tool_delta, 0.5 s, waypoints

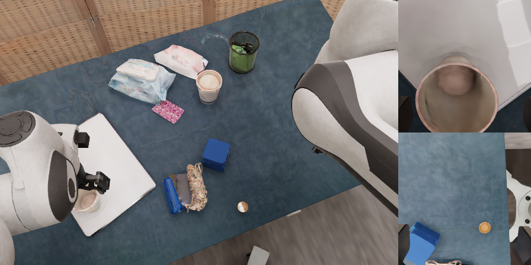R 215 566 284, 1 100 -2, 25 -2 -97, 85. L -277 755 215, 0 100 0, 100 0 1, 85. Camera 871, 0 90 44, 100 0 0

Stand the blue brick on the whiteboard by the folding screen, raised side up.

L588682489500500518500
